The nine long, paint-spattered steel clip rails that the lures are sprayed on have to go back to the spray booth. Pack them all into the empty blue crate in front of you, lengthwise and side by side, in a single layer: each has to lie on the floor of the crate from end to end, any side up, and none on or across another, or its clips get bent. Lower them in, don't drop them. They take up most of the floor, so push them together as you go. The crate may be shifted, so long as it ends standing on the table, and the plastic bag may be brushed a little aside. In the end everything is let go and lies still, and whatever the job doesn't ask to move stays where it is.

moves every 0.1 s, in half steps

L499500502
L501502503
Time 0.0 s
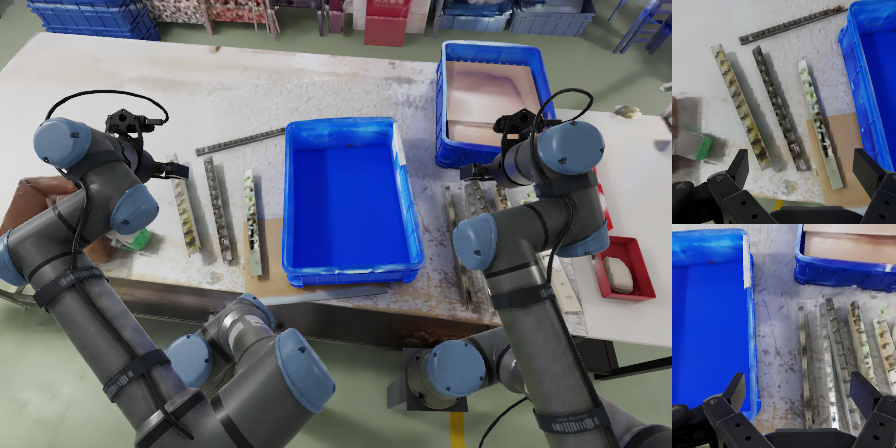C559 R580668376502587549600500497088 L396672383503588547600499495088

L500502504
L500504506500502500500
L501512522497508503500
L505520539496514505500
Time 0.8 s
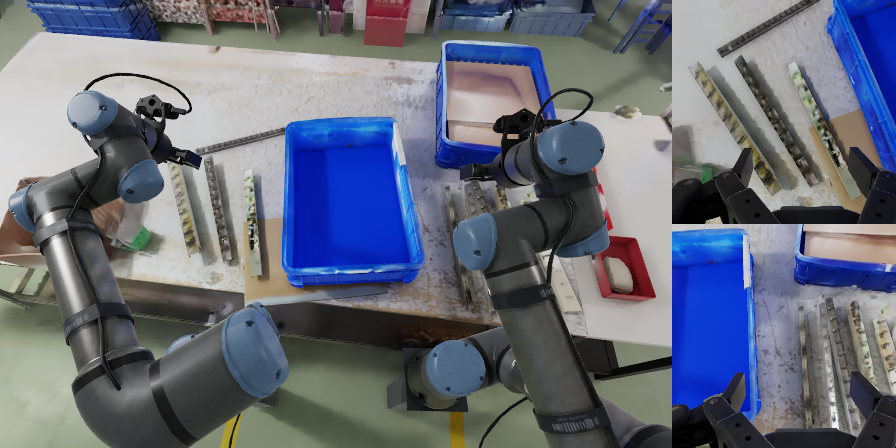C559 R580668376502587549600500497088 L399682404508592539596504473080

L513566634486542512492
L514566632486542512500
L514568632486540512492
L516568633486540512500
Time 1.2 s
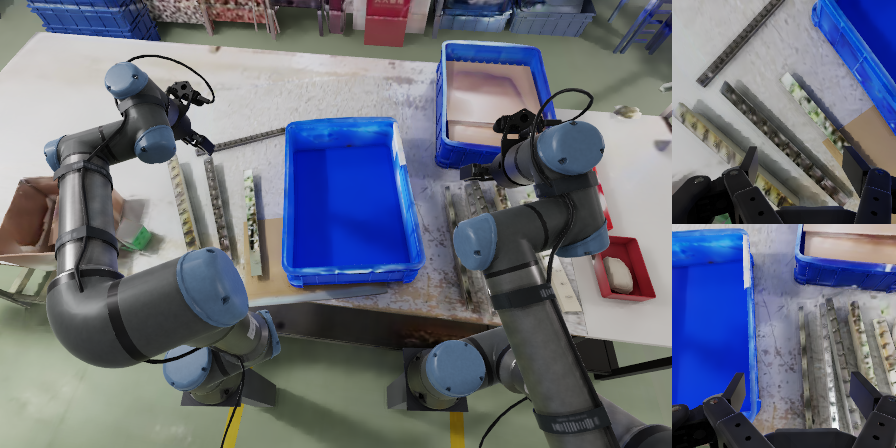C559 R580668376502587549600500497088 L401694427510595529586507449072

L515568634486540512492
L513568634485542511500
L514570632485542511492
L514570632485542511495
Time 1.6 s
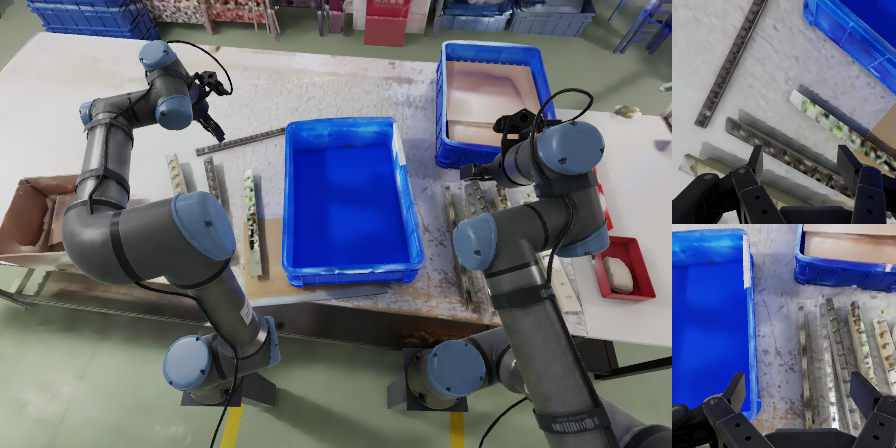C559 R580668376502587549600500497088 L404707451509598517569506428064

L514570632486540512492
L513570634486540513495
L515574630486540513491
L513576627485542511495
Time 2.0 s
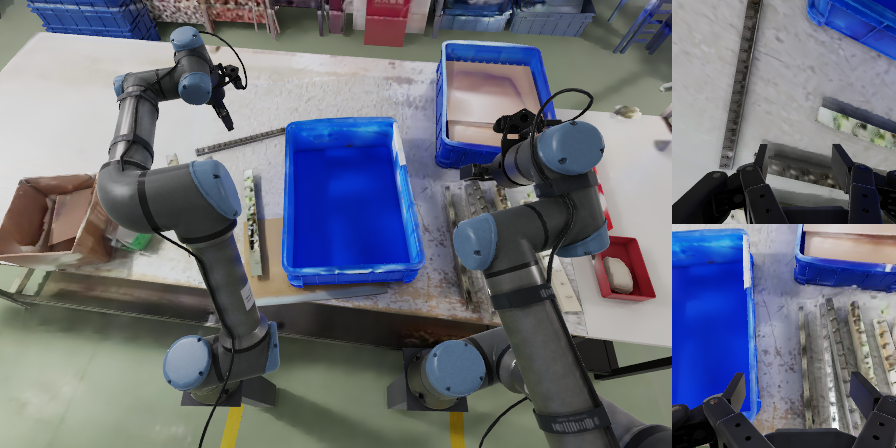C559 R580668376502587549600500497088 L406719475504600507549504413055

L512588620485540509492
L510596615487536510500
L508612603492522508500
L506618594497510503500
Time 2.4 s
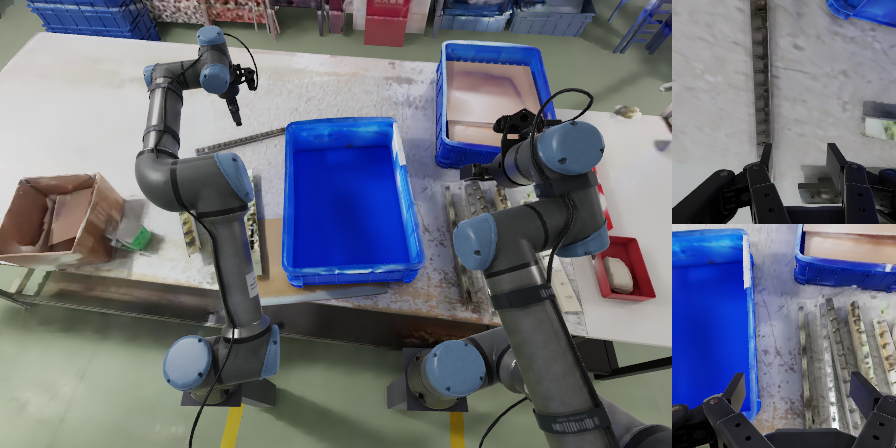C559 R580668376502587549600500497088 L408736495500600500531500405049

L503620575
L502612562
L503584540
L503560529
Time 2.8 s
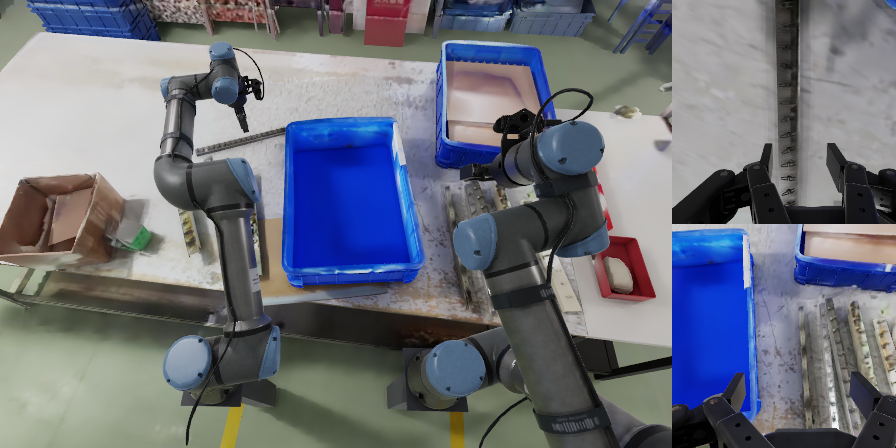C559 R580668376502587549600500497088 L408753505500600500530500405049

L502528516
L501516509
L500504500
hold
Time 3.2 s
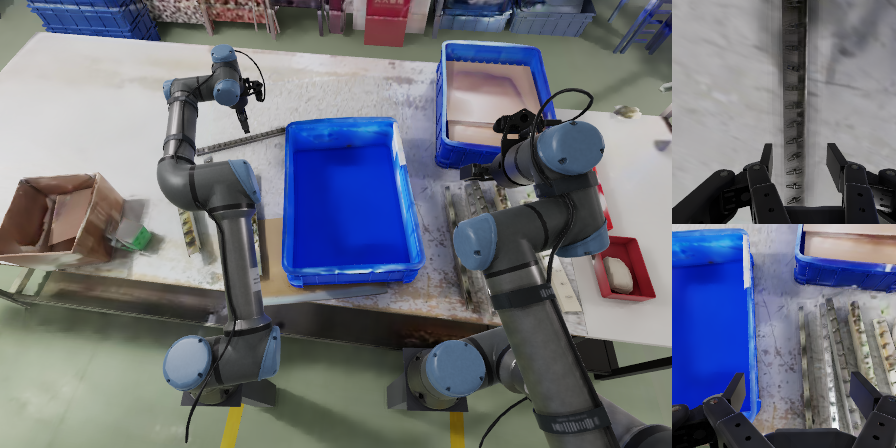C559 R580668376502587549600500497088 L408757507500600500530500405049

hold
hold
hold
L503518503
L504538506
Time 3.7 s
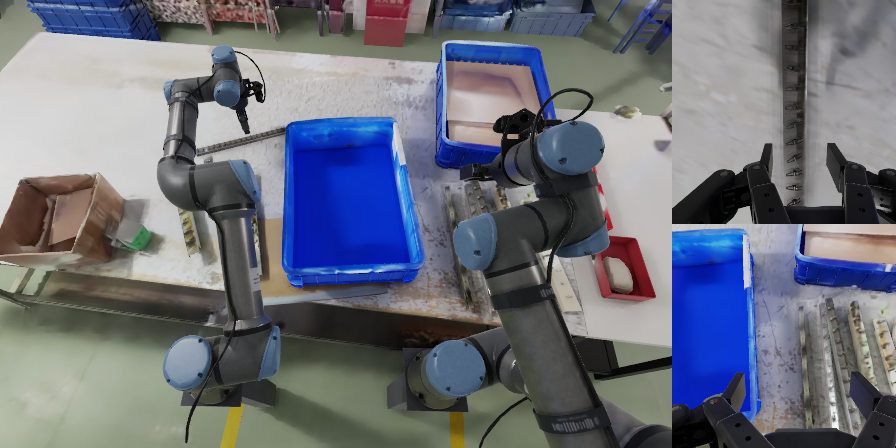C559 R580668376502587549600500497088 L408758507500600500530500405049

L506556507
L506566502
L504562500
L503556499
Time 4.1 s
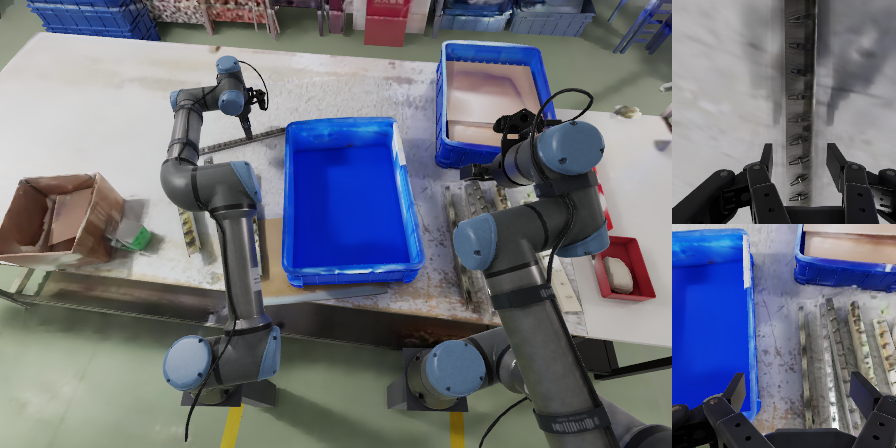C559 R580668376502587549600500497088 L409768508500600500530500405049

L501540498
L501530498
L501516498500500500481
L500510500500500500481
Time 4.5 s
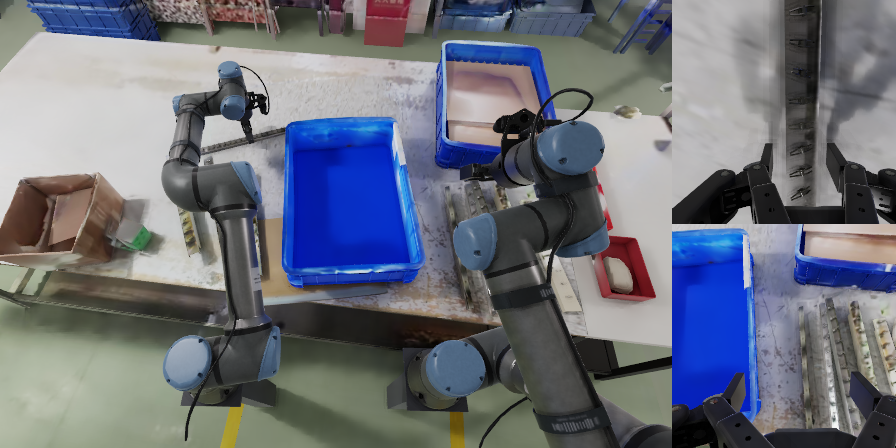C559 R580668376502587549600500497088 L409772508500600500531500405040

L501506498500500500460
L502498501500500500469
L500500500500500500471
L501494498498500499477
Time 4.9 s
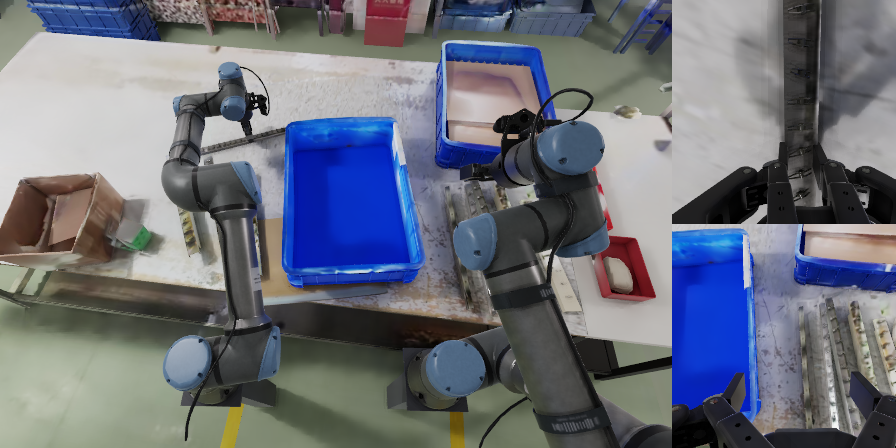C559 R580668376502587549600500497088 L409772507500600500531500405023

L502494501500500500477
L500496500500500500477
hold
hold
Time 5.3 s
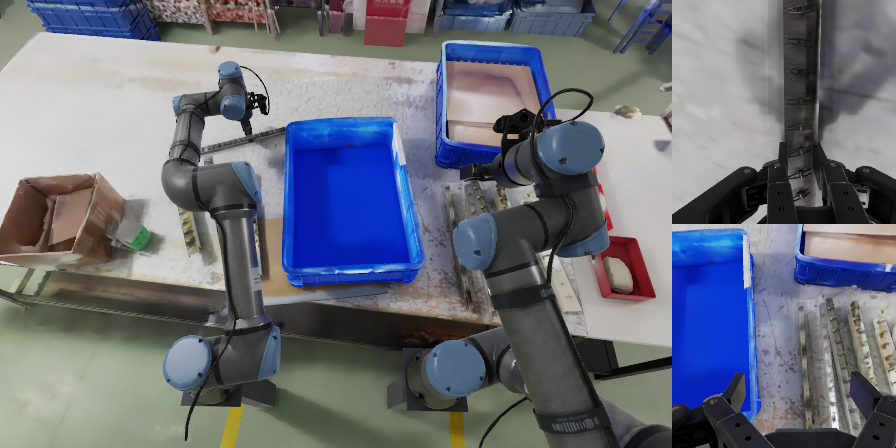C559 R580668376502587549600500497088 L409771507500600500531500405023

hold
L500488500
L499480497
L500448494
L500422489
L505386478500494500490
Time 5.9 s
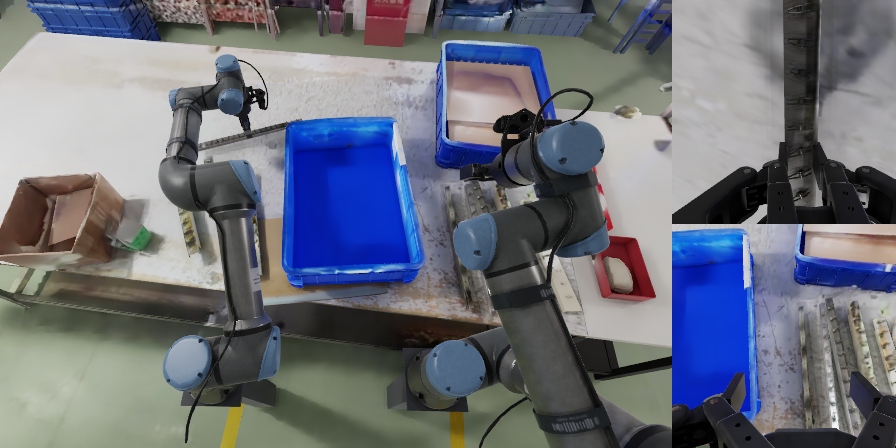C559 R580668376502587549600500497088 L409762506500600500531500405023

L508368471500486500490
L519360456500468500490
L526364448500456500490
L545378430500446500490
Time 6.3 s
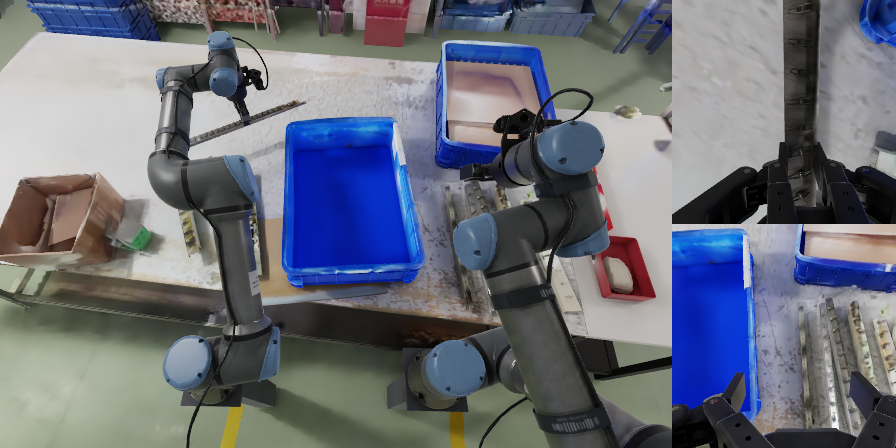C559 R580668376502587549600500497088 L412741500500600500546500411023

L555390421500444500490
L576428402500446500490
L585450397502450501490
L594480390500456500490
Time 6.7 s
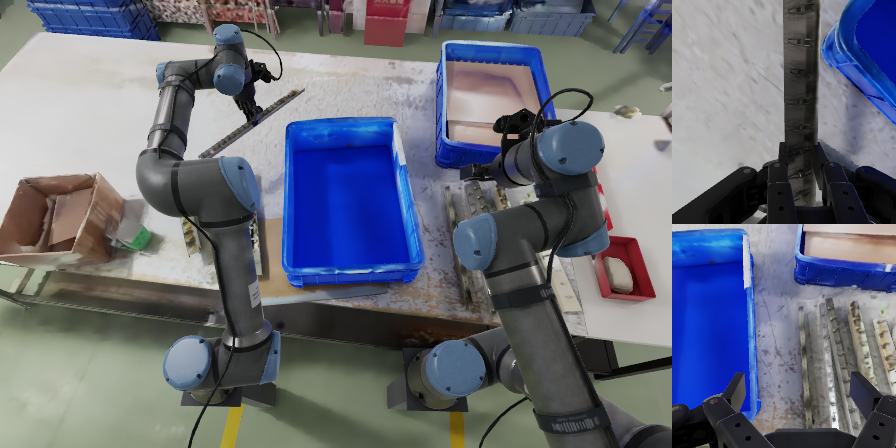C559 R580668376502587549600500497088 L426726481500600500575500434023

L594486392500458500490
L596496391500458500490
L599496390502458501490
L599498390500458500490
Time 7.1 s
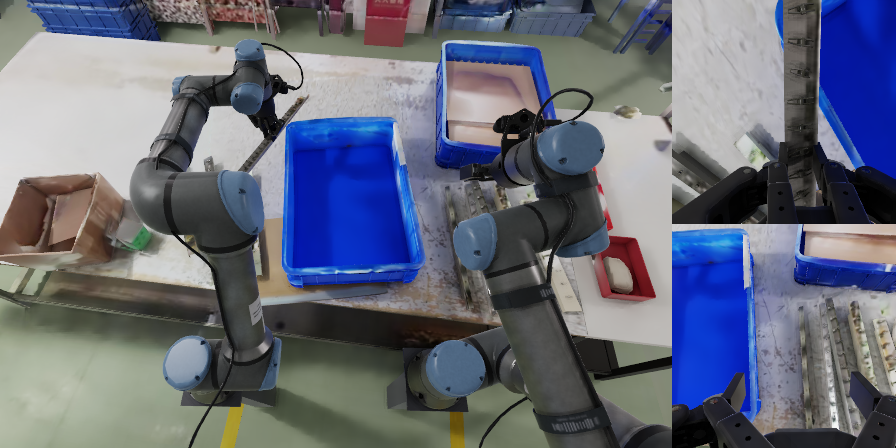C559 R580668376502587549600500497088 L443725461500600500590500456023

L597498389500458500490
L597498389500458500490
L599498390502458501490
L596498391500458500490
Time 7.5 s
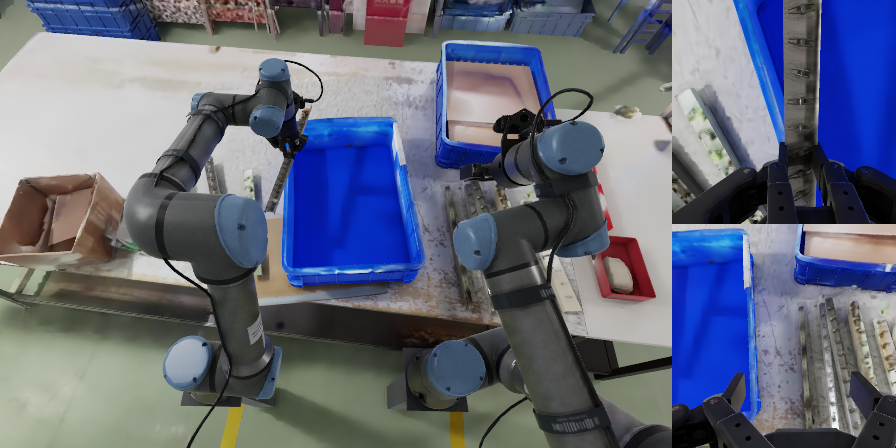C559 R580668376502587549600500497088 L460725441500600500598500481023

L596498391500458500490
L580514408500464500490
L566530426500472500490
L533536462500484500490
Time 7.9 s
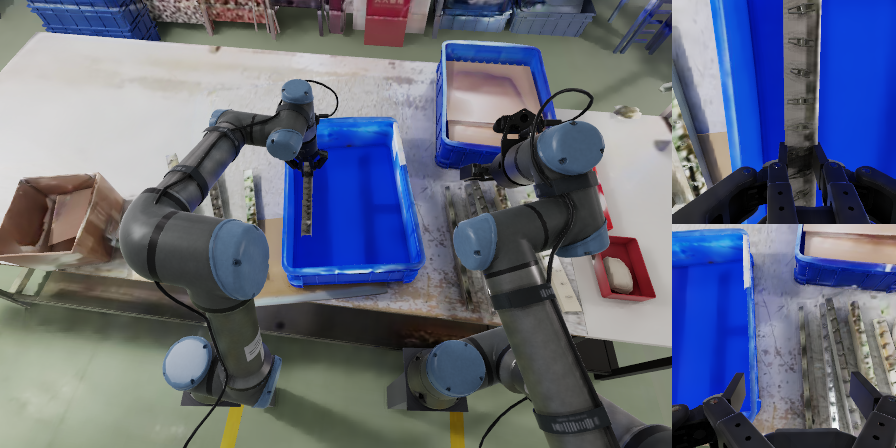C559 R580668376502587549600500497088 L474729425500600500600500502023

L516530483500494500490
L503516499
L503510499
hold
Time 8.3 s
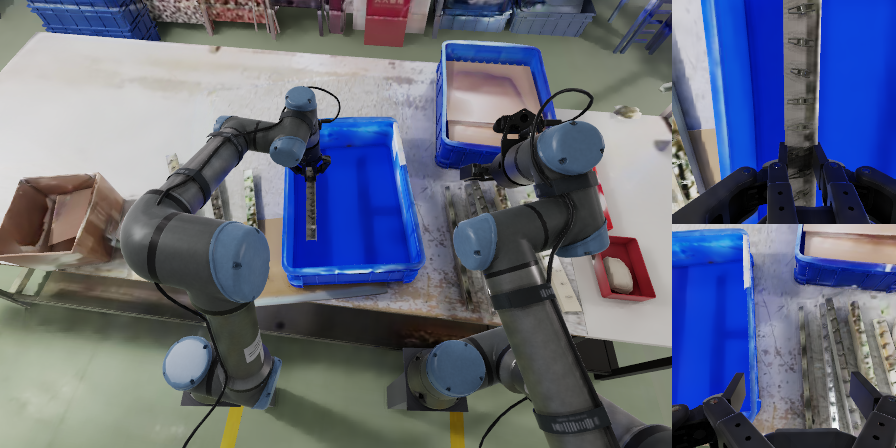C559 R580668376502587549600500497088 L475731424500600500600500503023

hold
hold
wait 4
L500522500
L502544501
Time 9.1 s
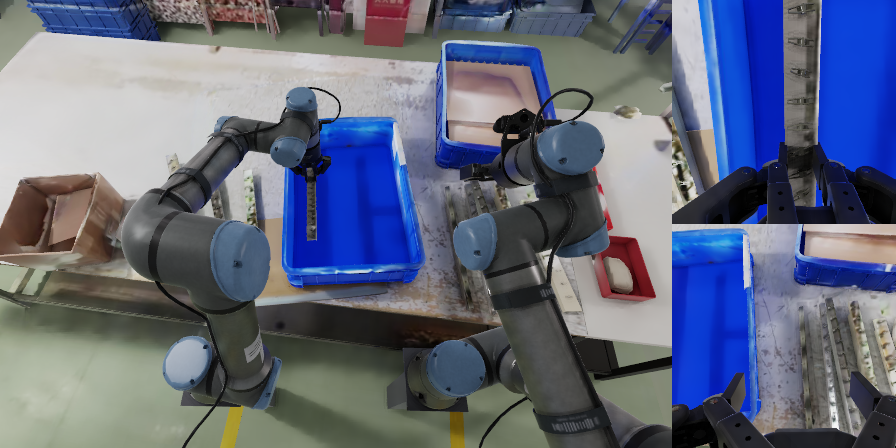C559 R580668376502587549600500497088 L475733424500600500600500503023

L504582502
L504602502
L502612501
L501606498
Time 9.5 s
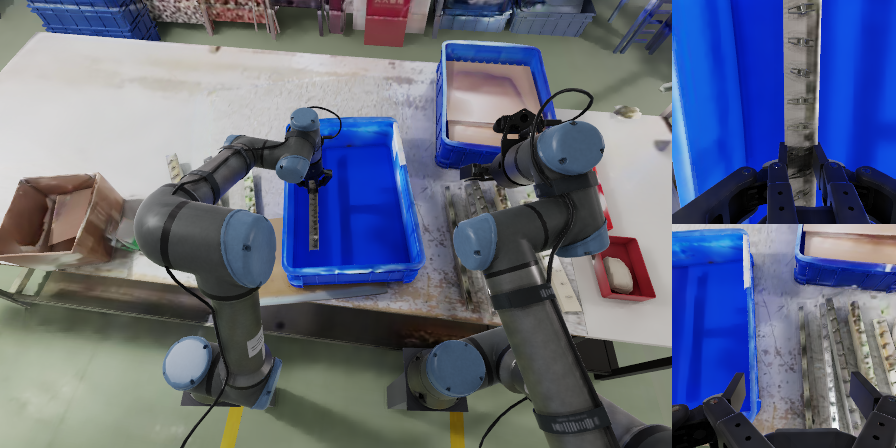C559 R580668376502587549600500497088 L476750425500600500600500503023

L501590498
L499576497
L498562499
L499558497
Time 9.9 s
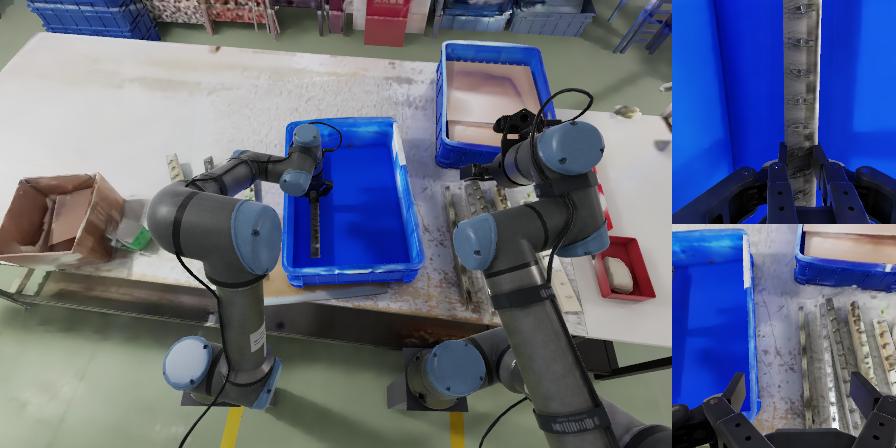C559 R580668376502587549600500497088 L476764425500600500600500503023

L498542499
L498530499
L500512500500500500514
L499506497500500500508
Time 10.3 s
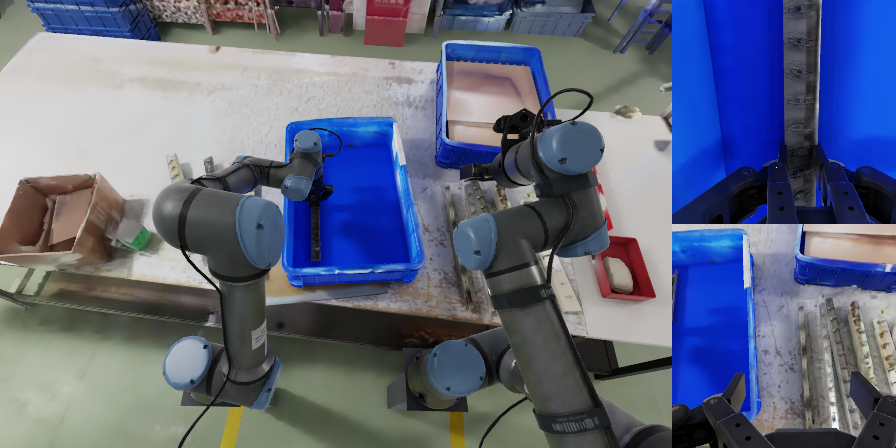C559 R580668376502587549600500497088 L476768425500600500600500503026

L498500499500500500508
hold
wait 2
L500494500
L500488500
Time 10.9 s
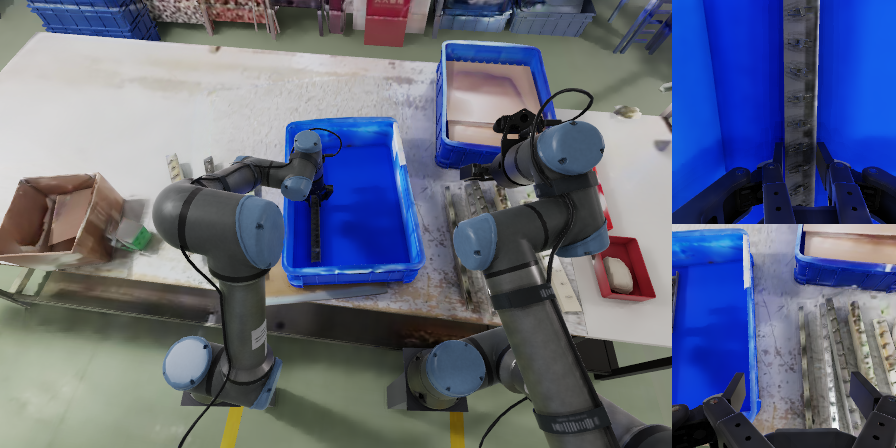C559 R580668376502587549600500497088 L476768425500600500600500503031

L500456500
L500428500
L497384501
L496364500
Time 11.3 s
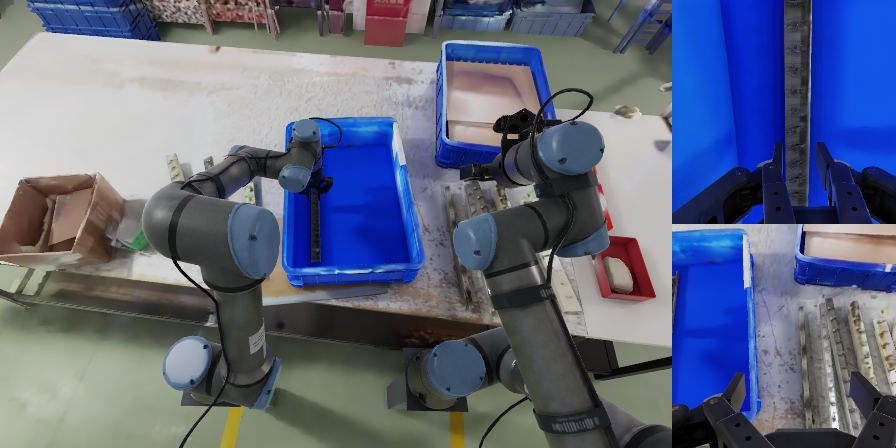C559 R580668376502587549600500497088 L476754424500600499600500503031

L469354502
L445362503500498500500
L399398503500492500500
L375428503500486500500
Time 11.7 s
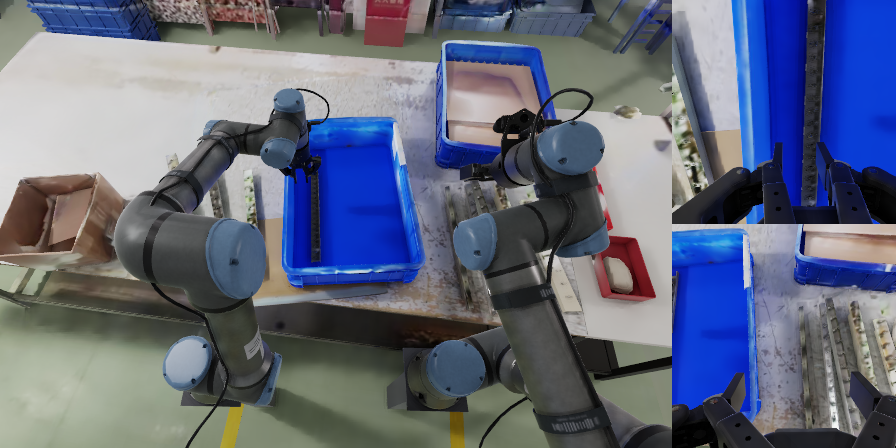C559 R580668376502587549600500497088 L464732425500600499600500506031

L351470502500484500507
L350486501500486500507
L347500503500488500510
L347498503502486501500
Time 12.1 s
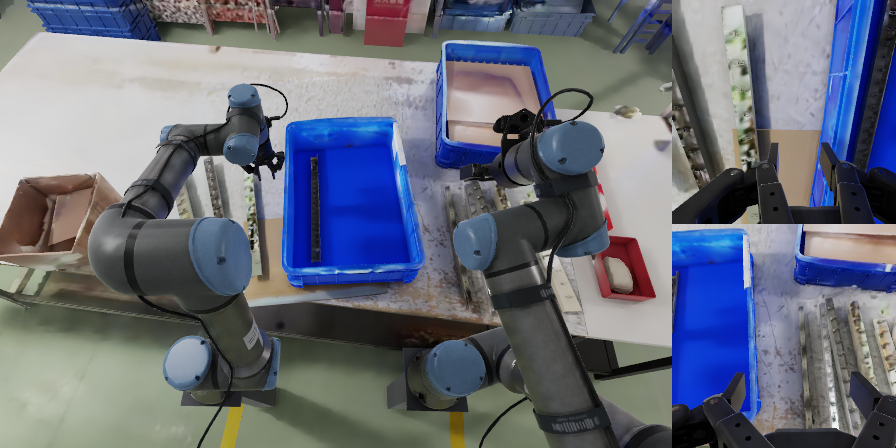C559 R580668376502587549600500497088 L437730426500600499599500514040

L347498503502486501506
L348498501500486500500
L347500503500488500506
L347500503500488500500
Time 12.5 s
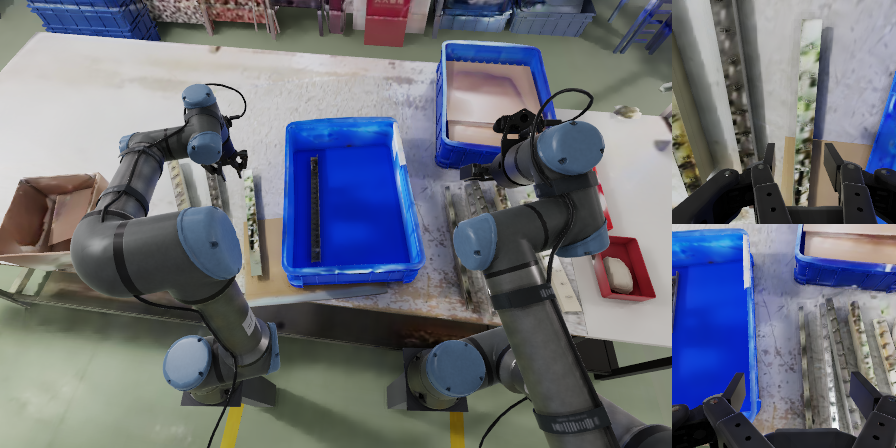C559 R580668376502587549600500497088 L410729426500600500597500523046

L347500503500488500506
L347500503500486500500
L347504503500486500506
L347506503500486500500
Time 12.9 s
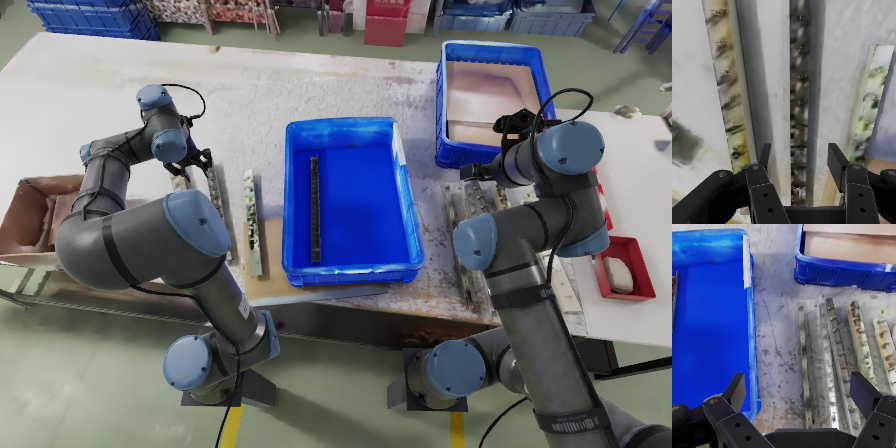C559 R580668376502587549600500497088 L382729426500600500595500531052

L353524503500486500505
L362544502500488500500
L408568502500492500500
L447576502
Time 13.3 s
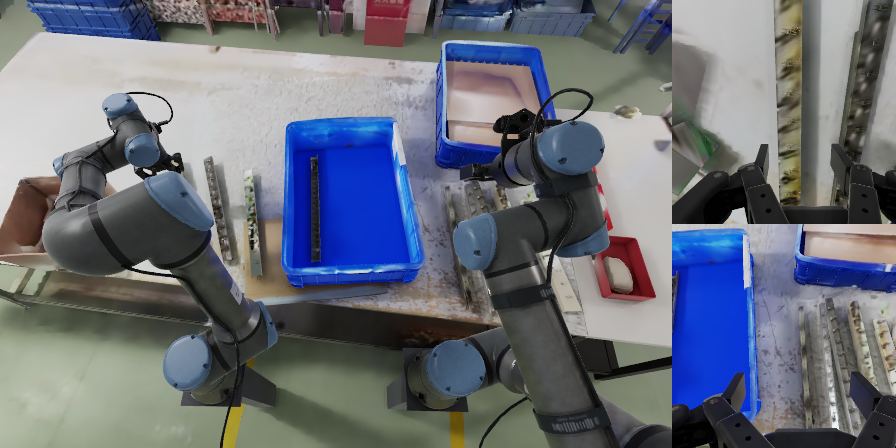C559 R580668376502587549600500497088 L361737427499600500593501537056

L485560500
L494538498
L498514499
L501508498
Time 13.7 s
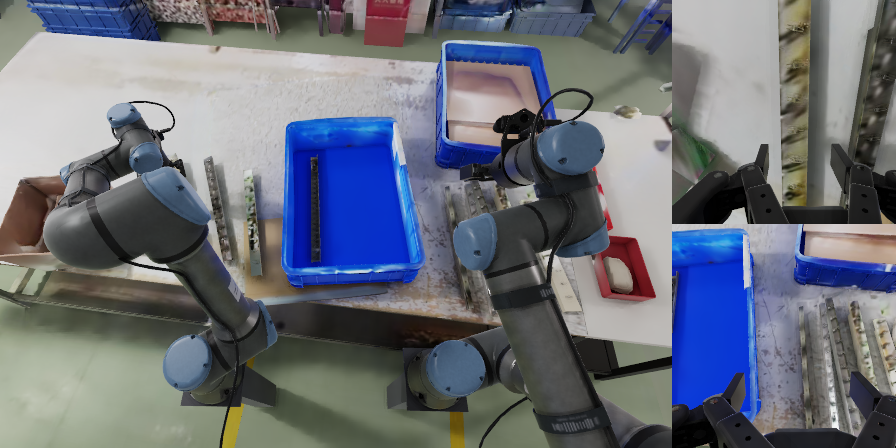C559 R580668376502587549600500497088 L360743427499600500593501537056

hold
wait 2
L498520499
L498538499
L496558498
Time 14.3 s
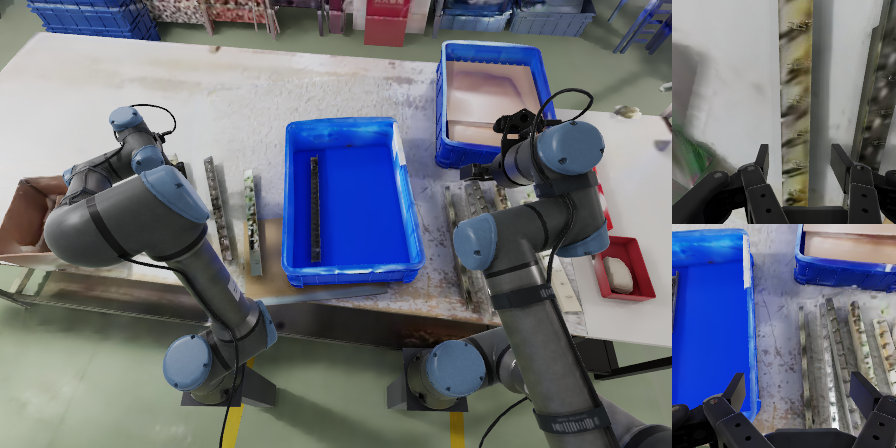C559 R580668376502587549600500497088 L359747427499600500593501537056

L498562499
L498562499
L500558500
L500554500
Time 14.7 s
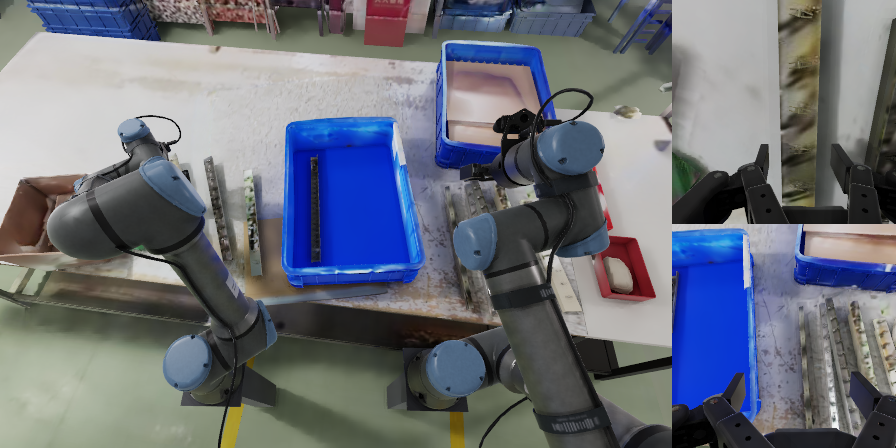C559 R580668376502587549600500497088 L359758427499600500593501537056

L501554498
L501548498
L501542498
L500526500
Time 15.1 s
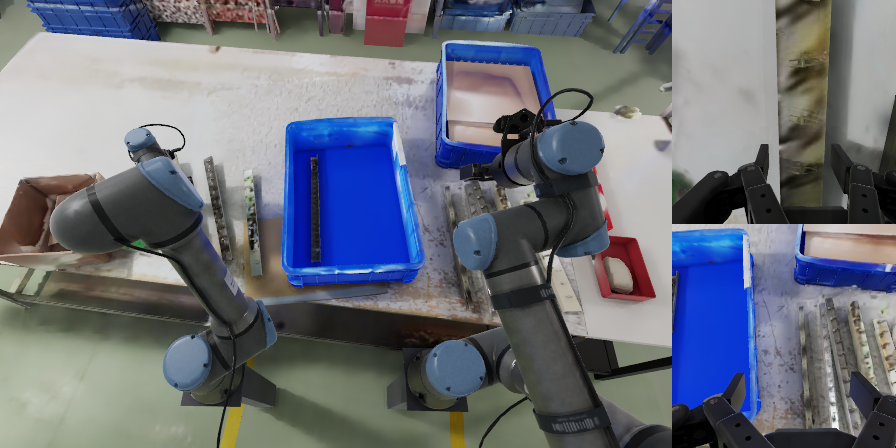C559 R580668376502587549600500497088 L359766427499600500593501537056

L500516500
L500506500501500498481
L500504500501500498481
L500502500501500498460
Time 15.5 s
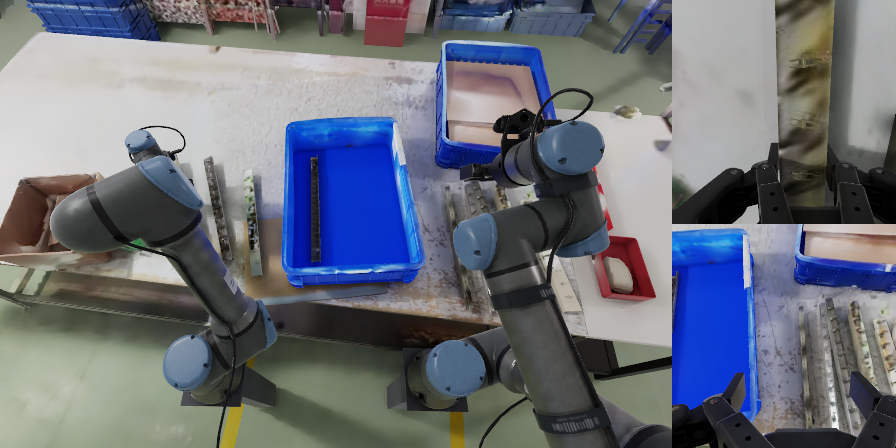C559 R580668376502587549600500497088 L359767427500600500593500537037

L501500498500500500462
L501500498500500500464
L501500498500500500468
L501500498498500499468
L501500498498500499468
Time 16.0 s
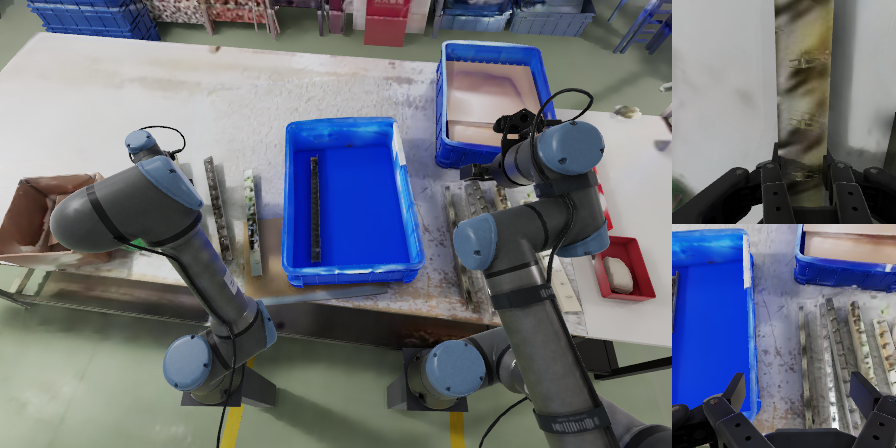C559 R580668376502587549600500497088 L359767427500600500593500537032

L501496498
L497492501
L497466501
L497442501
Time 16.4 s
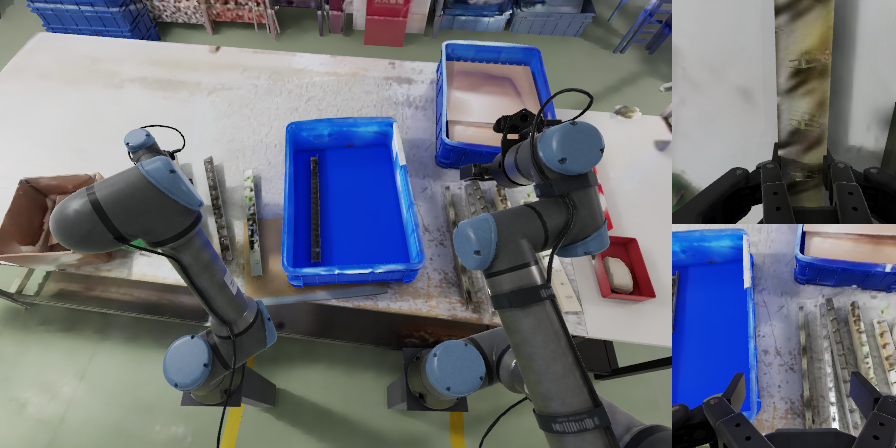C559 R580668376502587549600500497088 L359764427501600499593500537032

L498396504
L499374502
L501348503
L506346500
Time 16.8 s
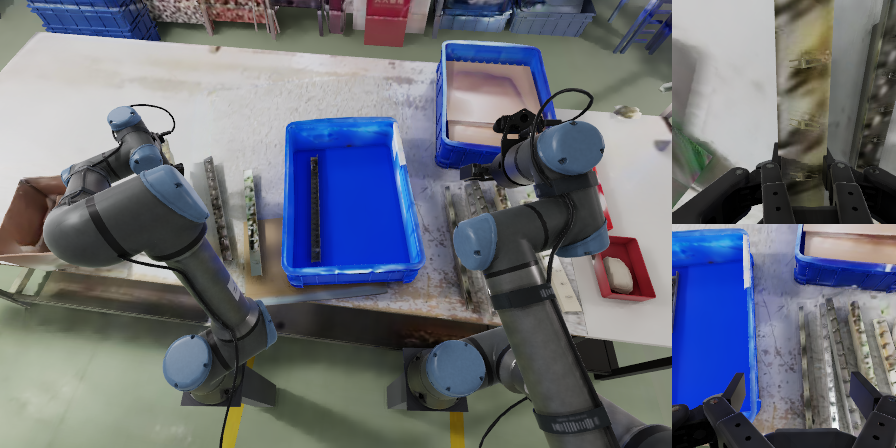C559 R580668376502587549600500497088 L359746427501600499593500537032

L538356503501504503490
L569370501502506501490
L615414501502510501490
L633444500502510501490
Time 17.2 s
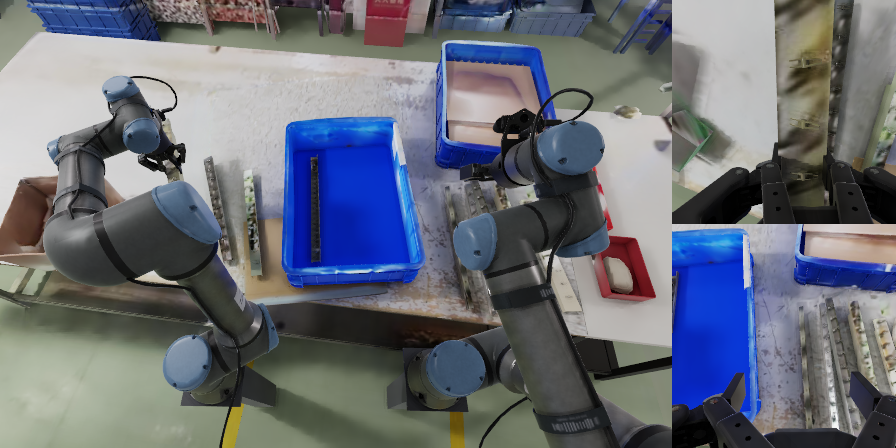C559 R580668376502587549600500497088 L373722427500600499594500533032

L652482499502512501490
L651490497500512500490
L654498496500512500490
L655496498500512500490
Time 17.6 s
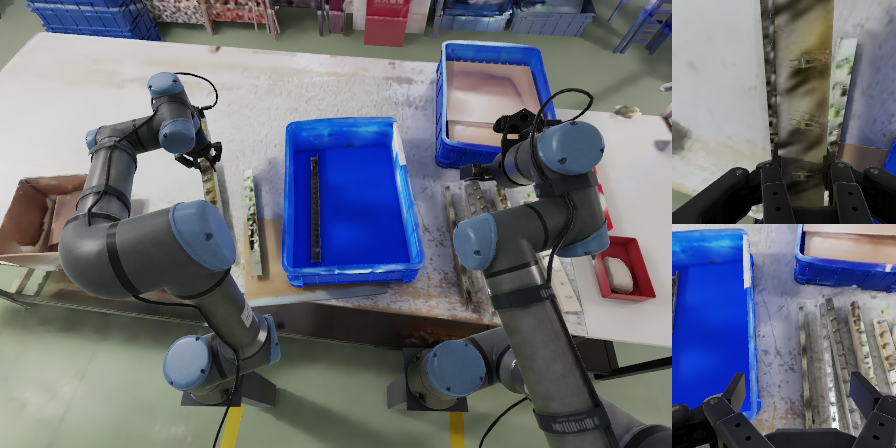C559 R580668376502587549600500497088 L400721426500600499597500526032

L656498496500512500490
L653496497502512501490
L653496497502512501490
L653496497502512501490
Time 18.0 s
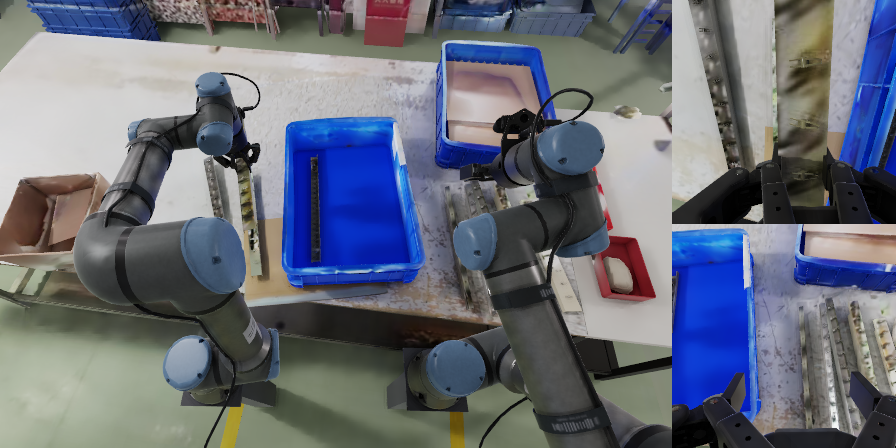C559 R580668376502587549600500497088 L428721426500600500598500519032

L652498499500512500490
L653500497500512500490
L652498499500512500490
L655498498500512500490
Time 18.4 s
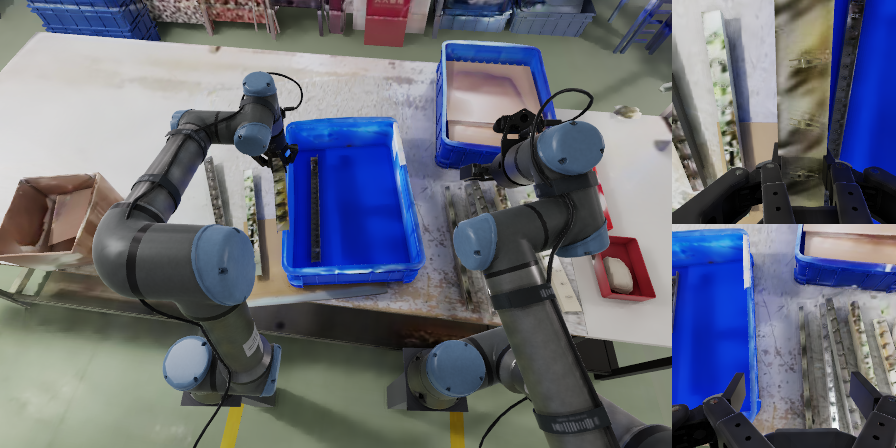C559 R580668376502587549600500497088 L455721425500600500599500511032

L653498497500512500490
L653500497500512500490
L631514499500510500490
L609528498500508500490
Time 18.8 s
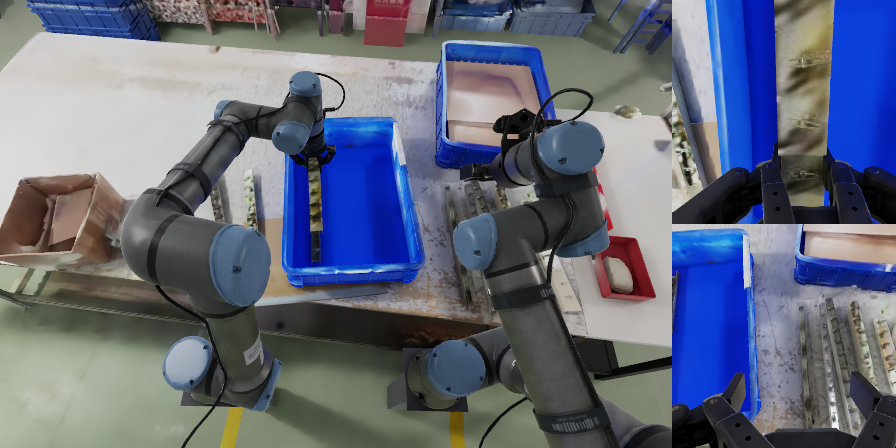C559 R580668376502587549600500497088 L481722425500600499600500505032

L559536499
L530530502
L504518502
L502510501
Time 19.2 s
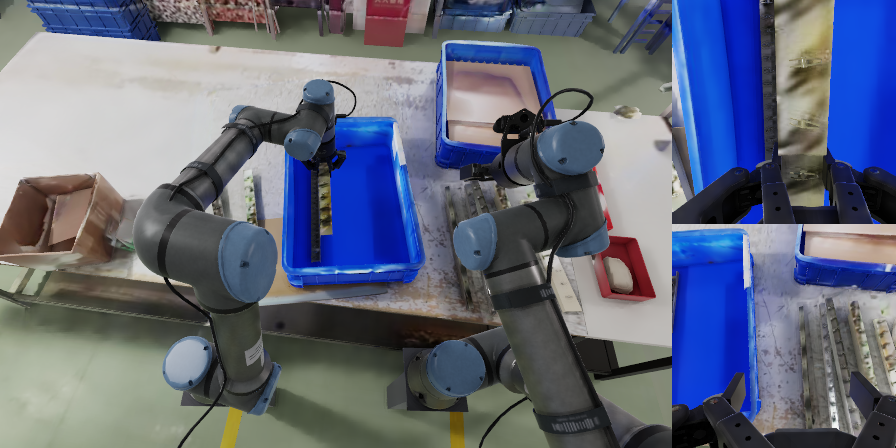C559 R580668376502587549600500497088 L486727425500600500600500503032

hold
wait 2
L502520501
L502542501
L503580499
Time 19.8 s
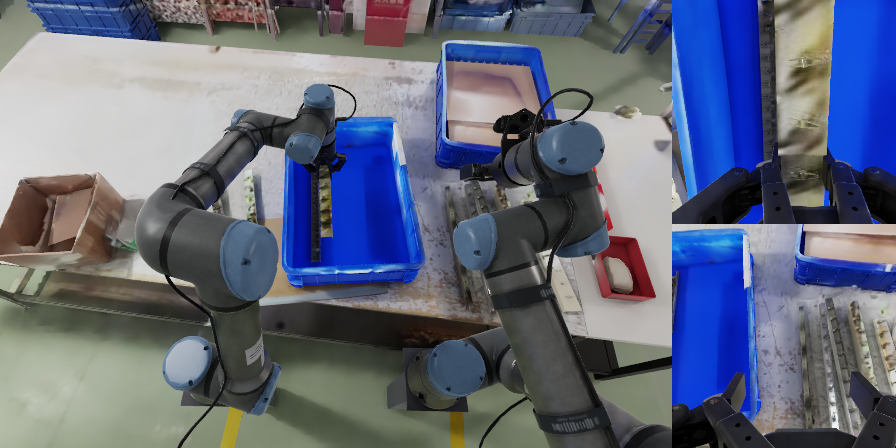C559 R580668376502587549600500497088 L486730425500600500600500503032

L503600499
L503610499
L501602498
L501584498
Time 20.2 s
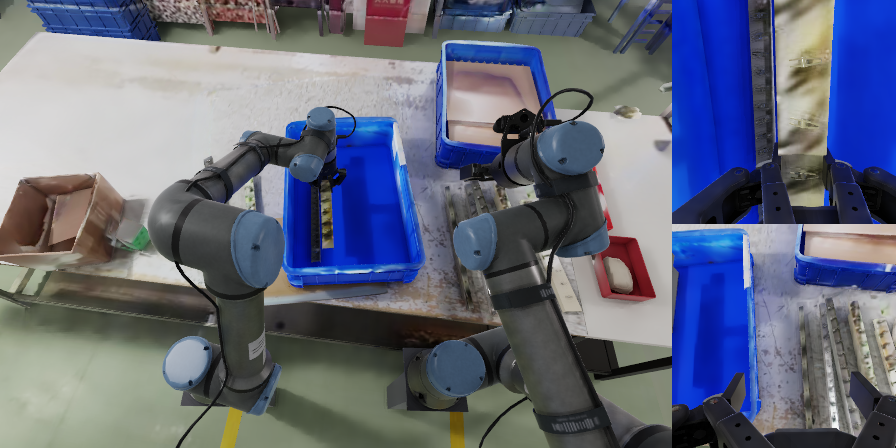C559 R580668376502587549600500497088 L486750425500600500600500503032

L501572498
L500560500
L501560498
L492544499
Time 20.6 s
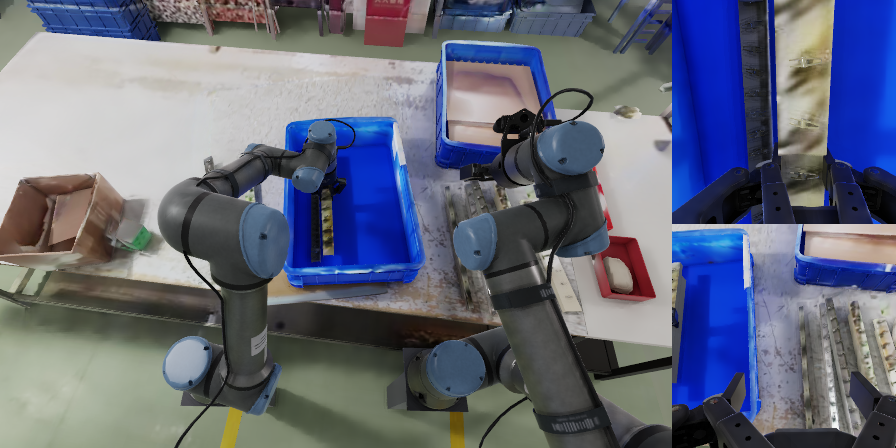C559 R580668376502587549600500497088 L486761425500600500600500503032

L481530499
L470512500
L463506500
L463498500
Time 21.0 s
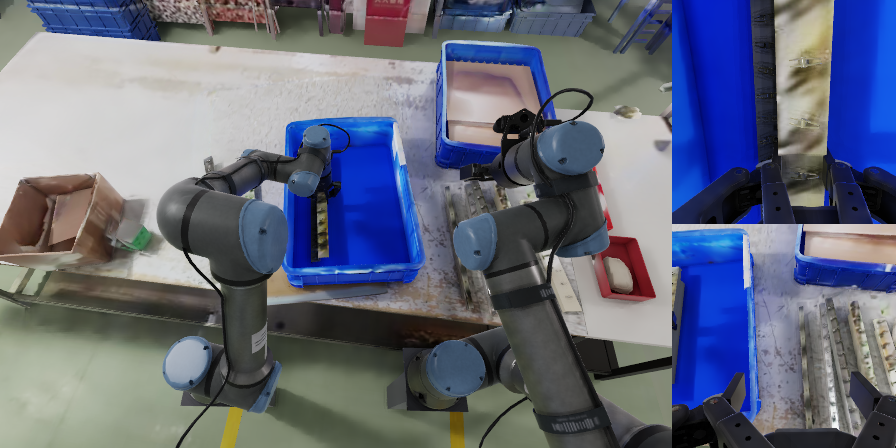C559 R580668376502587549600500497088 L481764425500600499600500503032

L461496499
L470496500
L476496501
L488494502500500500514
